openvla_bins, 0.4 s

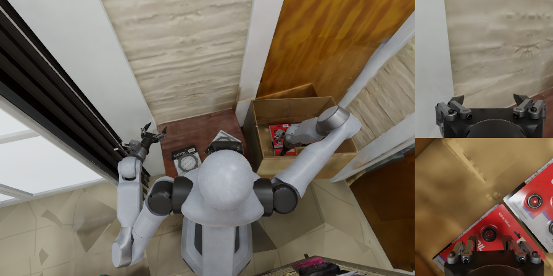R 476 113 1420, 5 45 89, 60 -73 33, 42. L -260 -71 1175, 29 -69 67, 96 24 -17, 90. Camera 1165, -2 -45 -89

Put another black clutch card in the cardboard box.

127 103 79 128 128 128 125 128 128 128 128 128 128 255
